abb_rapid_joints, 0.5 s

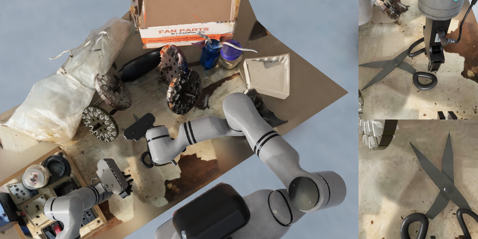R joints 72 113 -139 -66 -116 -80 245, 285 -14 15, 0 0 -100, 11 -99 0, 40. L joints -21 -105 94 96 120 95 -117, 276 118 65, 0 -48 -88, -100 1 -1, 11. Camera 136 24 1477, 15 -10 -98, -54 -84 0
T_ROB_R: MoveAbsJ [72.2,112.7,-138.9,-65.9,-116.0,-79.6,245.3], vmax, fine, tool0;
T_ROB_R: g_MoveTo 39.8;
T_ROB_L: MoveAbsJ [-20.8,-105.2,93.8,95.5,120.4,95.1,-117.1], vmax, fine, tool0;
T_ROB_L: g_MoveTo 10.5;

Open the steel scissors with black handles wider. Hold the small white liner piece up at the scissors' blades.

T_ROB_R: MoveAbsJ [70.6,109.8,-140.6,-68.6,-115.2,-78.8,236.6], vmax, fine, tool0;
T_ROB_R: g_MoveTo 41.1;
T_ROB_L: MoveAbsJ [-20.7,-105.2,93.9,95.5,120.4,95.3,-117.0], vmax, fine, tool0;
T_ROB_L: g_MoveTo 0.0;
